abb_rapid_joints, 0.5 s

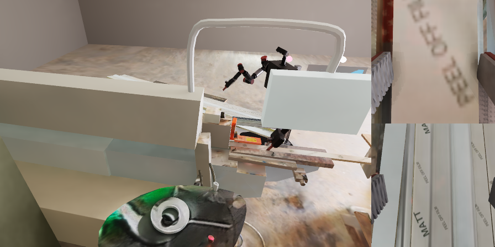R joints 159 -119 -94 -63 -42 114 47, 526 -186 340, 41 -38 -83, -69 -72 -1, 70. L joints -127 -36 85 -52 -59 87 52, 468 787 256, 43 -17 -89, -34 -94 1, 58. Camera 1347 2086 1412, -13 -83 -55, -99 16 0
T_ROB_R: MoveAbsJ [158.7,-118.6,-94.5,-62.5,-42.1,113.5,47.1], vmax, fine, tool0;
T_ROB_R: g_MoveTo 69.9;
T_ROB_L: MoveAbsJ [-127.4,-36.3,84.7,-51.7,-58.9,87.0,52.0], vmax, fine, tool0;
T_ROB_L: g_MoveTo 58.0;

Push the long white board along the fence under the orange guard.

T_ROB_R: g_MoveTo 70.0;
T_ROB_L: MoveAbsJ [-128.4,-37.0,85.2,-51.4,-58.7,86.1,52.0], vmax, fine, tool0;
T_ROB_L: g_MoveTo 17.5;
